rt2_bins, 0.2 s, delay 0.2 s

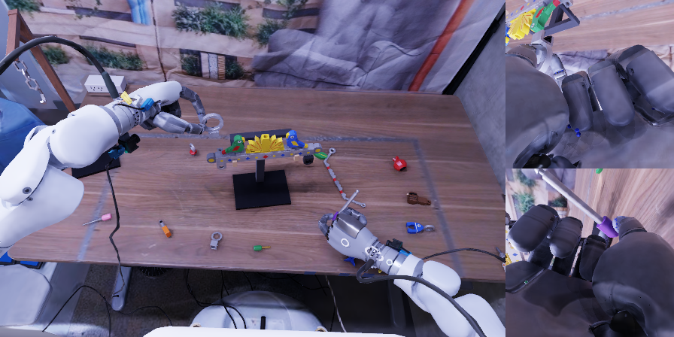R 445 -190 82, 86 -6 -50, -27 -90 -35, 14, tips -45 -153 236, -44 -175 237, -19 -135 143, 4 -133 146, 21 -137 140. L 494 139 378, 6 -47 -88, 97 23 -6, 5, tips -74 159 212, -75 173 214, -35 141 113, -14 141 110, 7 145 107. Camera 30 10 881, 58 4 -81, 6 -100 0

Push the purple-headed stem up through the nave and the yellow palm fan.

0 134 145 129 121 115 138 255 128 128 128 128 128 128 128 128 128 128 128 128 128 128 128 128 128 128 128 128 128 255 128 128 128 128 128 128 128 128 128 128 128 128 128 128 128
